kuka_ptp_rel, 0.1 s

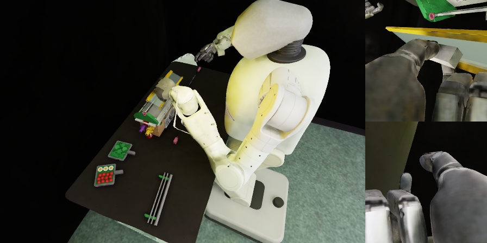R joints 73 -77 -11 67 -18 26 5, 445 -450 142, 31 91 -28, -54 41 73, 24, tips -31 -80 198, -27 -108 198, -15 -76 100, 4 -80 92, 22 -87 79. L joints 22 -25 69 120 -127 32 -19, 462 28 269, 26 -65 -71, 95 5 31, 12, tips -30 94 190, -30 113 190, -12 79 98, 5 80 91, 24 86 80. Camera 148 690 863, 22 -61 -76, -94 -34 0

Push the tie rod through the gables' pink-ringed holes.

R: PTP_REL {A1 0.13, A2 0.74, A3 -0.38, A4 -1.17, A5 -5.56, A6 -2.33, A7 1.67}
R: GRIP(26.3)
L: GRIP(0.0)
